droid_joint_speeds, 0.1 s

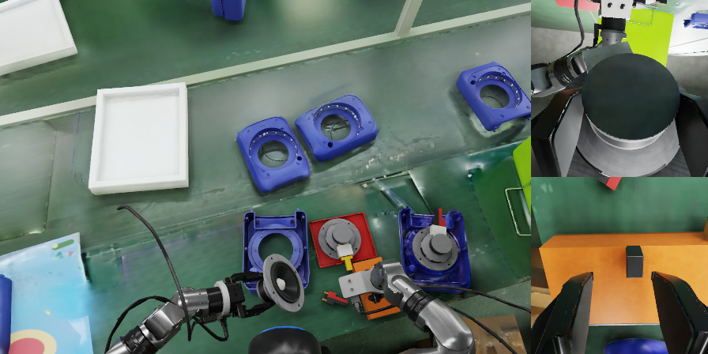R joints -58 -84 68 -15 12 22 61, 218 -233 83, -5 6 -100, 99 13 -4, 35. L joints -90 103 -66 -42 82 -21 33, 198 24 290, 17 -91 -37, 98 21 -6, 52. Camera 47 34 1167, 42 -2 -91, -6 -100 0

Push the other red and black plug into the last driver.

[0.36, -0.09, -0.09, 0.20, 0.59, -0.53, -0.27, 0.59, -0.03, -0.21, -0.07, 0.22, -0.57, -0.39, -0.29, 0.87]
